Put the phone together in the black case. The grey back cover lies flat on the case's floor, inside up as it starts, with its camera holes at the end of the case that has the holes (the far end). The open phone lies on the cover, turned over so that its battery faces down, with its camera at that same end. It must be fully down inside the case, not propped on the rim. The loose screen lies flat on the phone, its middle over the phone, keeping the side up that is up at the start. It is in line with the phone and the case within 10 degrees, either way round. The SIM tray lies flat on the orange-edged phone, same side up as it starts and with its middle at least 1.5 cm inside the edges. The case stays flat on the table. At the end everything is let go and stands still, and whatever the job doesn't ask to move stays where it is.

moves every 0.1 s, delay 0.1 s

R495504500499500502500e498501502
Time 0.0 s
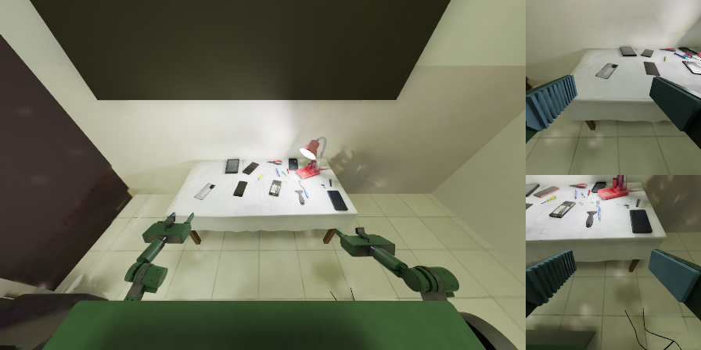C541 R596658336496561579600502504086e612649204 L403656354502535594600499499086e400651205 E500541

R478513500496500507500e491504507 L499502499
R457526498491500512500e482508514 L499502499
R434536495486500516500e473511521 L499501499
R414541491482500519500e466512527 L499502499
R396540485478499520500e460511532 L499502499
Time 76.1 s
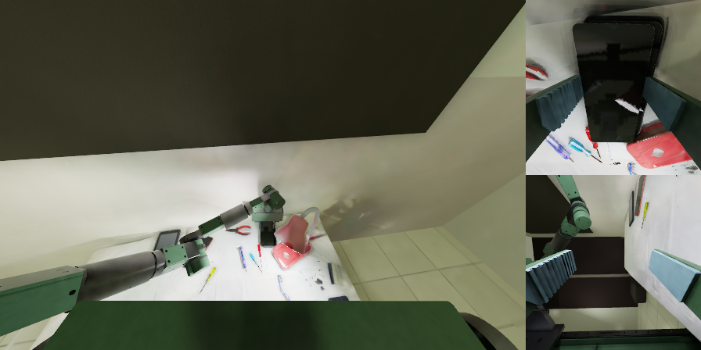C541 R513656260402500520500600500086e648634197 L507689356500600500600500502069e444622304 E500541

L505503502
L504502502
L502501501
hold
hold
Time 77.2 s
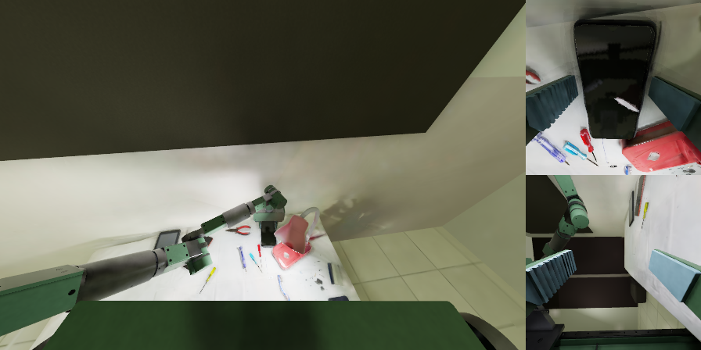C541 R513656260402500520500600500086e648634197 L509690357500600500600500502083e445621304 E500541

hold
L498487496
L495474493
L492471489
L489473486
L493486491
L497497497
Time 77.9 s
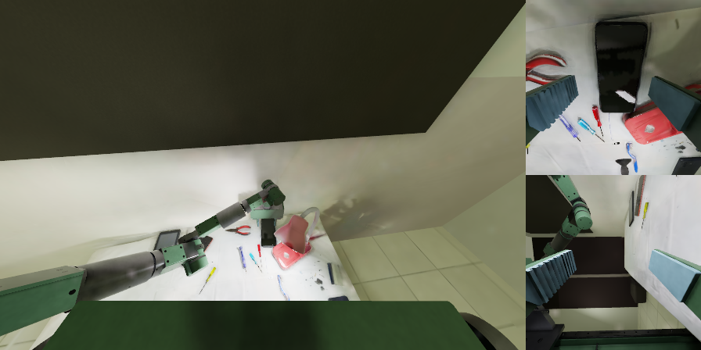C541 R513656260402500520500600500086e648634197 L506677352500600501600500502083e442623304 E500541

hold
hold
hold
hold
hold
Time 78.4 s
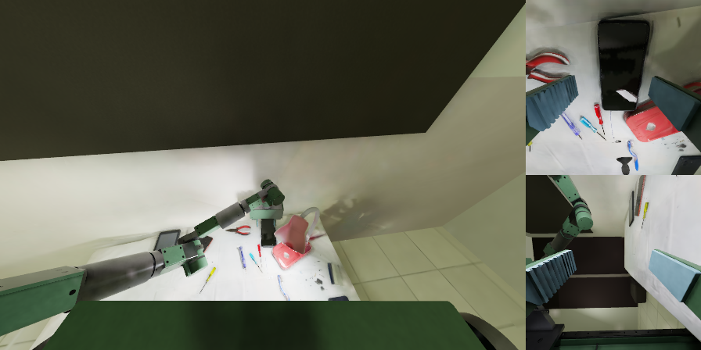C541 R513656260402500520500600500086e648634197 L505677352500600501600500502083e441624304 E500541

hold
hold
hold
hold
hold
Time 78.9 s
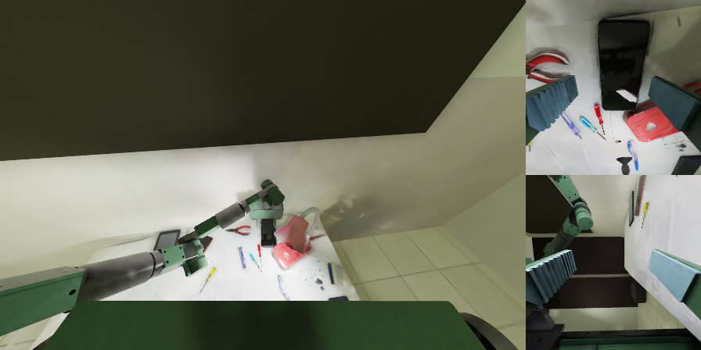C541 R513656260402500520500600500086e648634197 L505677352500600501600500502083e441624304 E500541

hold
hold
hold
hold
hold
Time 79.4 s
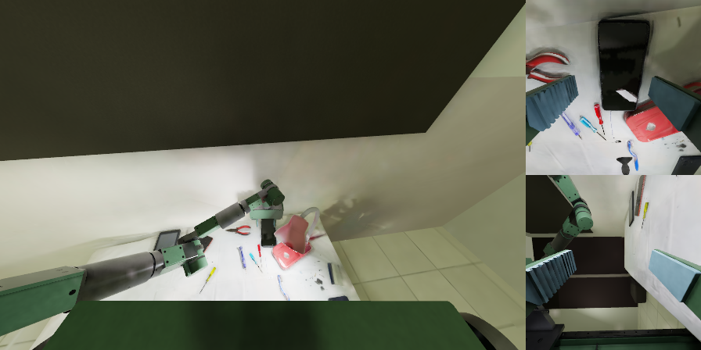C541 R513656260402500520500600500086e648634197 L505677352500600501600500502083e441624304 E500541

done
